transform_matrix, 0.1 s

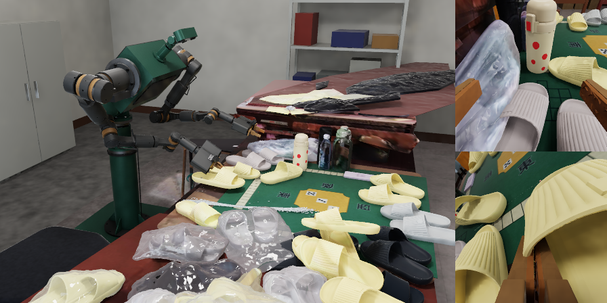R 347 70 82, 85 9 -52, -24 -82 -53, 0. L 422 430 162, 94 1 -34, 1 -100 0, 72. Camera 1007 -1675 853, -32 88 -34, 94 35 0
right matrix: 0.475 -0.235 0.848 0.347 -0.568 -0.818 0.091 0.070 0.672 -0.525 -0.522 0.082; gripper: 0.000
left matrix: 0.338 0.012 0.941 0.422 0.007 -1.000 0.010 0.430 0.941 0.003 -0.338 0.162; gripper: 0.072

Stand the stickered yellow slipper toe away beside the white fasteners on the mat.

right matrix: 0.469 -0.241 0.850 0.348 -0.577 -0.812 0.088 0.070 0.669 -0.531 -0.520 0.073
